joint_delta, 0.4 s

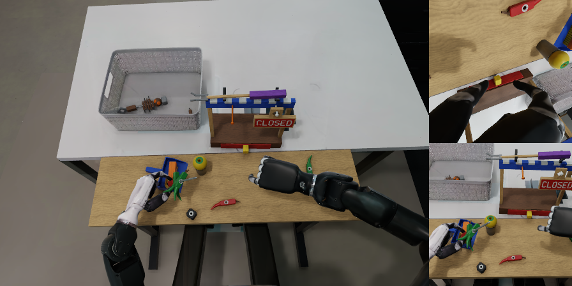R joints -46 -54 56 -18 -56 -15 0, 407 -117 122, 43 30 -85, 8 93 37, 32, tips 2 88 167, 2 139 186, -10 96 122, -27 101 119, -48 106 117. L joints -7 0 16 -24 38 8 -44, 413 134 95, 33 -81 -49, 93 17 33, 15, tips -4 107 162, -3 144 171, 7 109 114, 24 112 115, 42 111 114. Camera 146 -12 862, 45 2 -89, -4 -100 -4

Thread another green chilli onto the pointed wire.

R519437559516360527409506i500500500r500500500 L498501498502497498498485t500499500i500500500
